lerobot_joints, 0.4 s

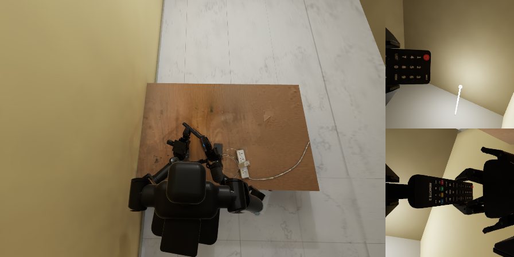R joints 17 -38 49 -108 88 39 -24, 368 -111 304, 90 37 20, -31 26 91, 19. L joints 2 14 -47 -82 115 -18 -47, 448 16 295, 87 -29 40, -32 27 91, 44. Camera 66 -30 1509, 30 1 -95, 2 -100 -1
{"right_j1.pos": 16.9, "right_j2.pos": -37.8, "right_j3.pos": 48.6, "right_j4.pos": -107.9, "right_j5.pos": 88.0, "right_j6.pos": 39.4, "right_j7.pos": -23.9, "right_grip.pos": 19, "left_j1.pos": 2.0, "left_j2.pos": 14.5, "left_j3.pos": -47.3, "left_j4.pos": -81.7, "left_j5.pos": 115.3, "left_j6.pos": -18.3, "left_j7.pos": -47.2, "left_grip.pos": 42}

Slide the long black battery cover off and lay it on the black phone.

{"right_j1.pos": 20.1, "right_j2.pos": -37.2, "right_j3.pos": 45.5, "right_j4.pos": -108.6, "right_j5.pos": 75.1, "right_j6.pos": 37.8, "right_j7.pos": -31.2, "right_grip.pos": 7, "left_j1.pos": 1.2, "left_j2.pos": 15.2, "left_j3.pos": -49.0, "left_j4.pos": -81.8, "left_j5.pos": 116.9, "left_j6.pos": -19.5, "left_j7.pos": -47.6, "left_grip.pos": 24}
